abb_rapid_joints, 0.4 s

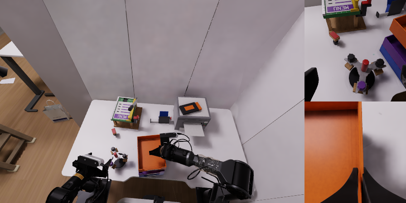R joints 66 93 -62 -23 58 67, 192 -42 161, 34 4 -94, 18 -98 2, 3. L joints -7 1 -29 -7 67 5, 97 268 254, 79 -20 -58, -22 -97 3, 100. Camera -99 12 972, 62 4 -79, 8 -100 2
T_ROB_R: MoveAbsJ [65.8,92.6,-62.1,-23.2,58.0,66.9], vmax, fine, tool0;
T_ROB_R: g_MoveTo 2.9;
T_ROB_L: MoveAbsJ [-6.6,1.3,-29.1,-6.9,66.8,4.8], vmax, fine, tool0;
T_ROB_L: g_MoveTo 99.8;

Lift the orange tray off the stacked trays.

T_ROB_R: MoveAbsJ [66.0,91.2,-64.4,-22.0,60.3,65.3], vmax, fine, tool0;
T_ROB_R: g_MoveTo 0.0;
